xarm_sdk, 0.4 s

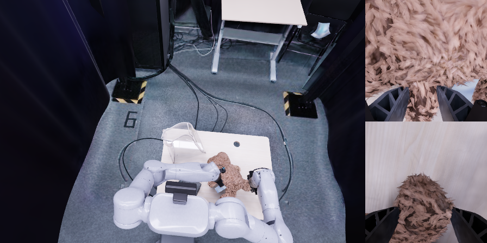R 265 -434 104, 5 1 -100, -97 -25 -5, 53. L 282 -227 112, 13 -33 -93, -82 -57 8, 31. Camera -107 -4 1539, 48 2 -87, 9 -100 2
right.set_servo_cartesian([265.2, -433.8, 104.3, -177.1, -0.1, -75.6])
right.set_gripper_position(540)
left.set_servo_cartesian([281.5, -226.9, 112.2, 174.9, -20.2, -53.7])
left.set_gripper_position(317)

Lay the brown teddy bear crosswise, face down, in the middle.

right.set_servo_cartesian([362.2, -416.8, 105.0, -176.6, -0.6, -52.9])
right.set_gripper_position(131)
left.set_servo_cartesian([287.5, -224.4, 111.1, 173.4, -20.4, -30.8])
left.set_gripper_position(0)
